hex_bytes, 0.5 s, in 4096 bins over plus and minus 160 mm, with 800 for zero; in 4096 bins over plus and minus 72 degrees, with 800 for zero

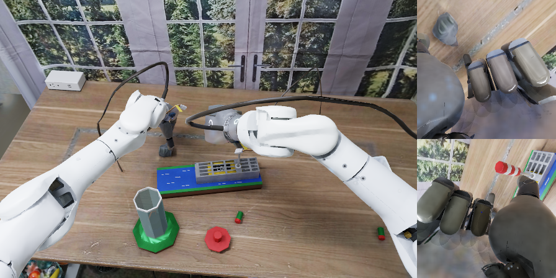R 65 643 550, 45 70 56, 77 1 -63, 48, tips -62 -134 233, -61 -193 233, -27 -144 133, -6 -146 124, 10 -148 125. L -135 812 683, -22 96 -17, -15 14 98, 58, tips -70 131 225, -70 201 225, -29 150 123, -9 152 120, 9 156 115. Camera 878, 0 76 65, 100 0 0

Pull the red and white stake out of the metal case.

7EE8038F57FF7FC7FB78F8008008008008008008008008008008008008008008008008008008008008005E4800800800800800800800800800800800800800800800
